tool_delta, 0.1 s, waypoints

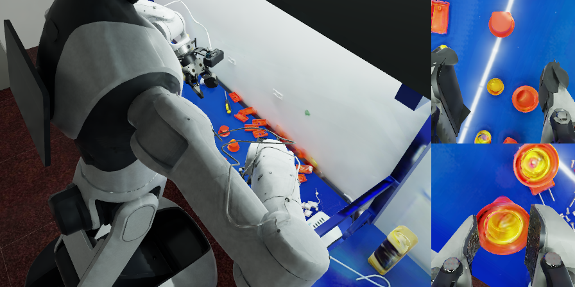R 143 837 549, 9 94 33, 97 0 -26, 36. L -30 771 916, 52 77 -38, -58 -1 -81, 57. Camera 941, 0 75 66, 100 0 0

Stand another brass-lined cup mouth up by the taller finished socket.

R453519526497499509486 L500499500500500500499
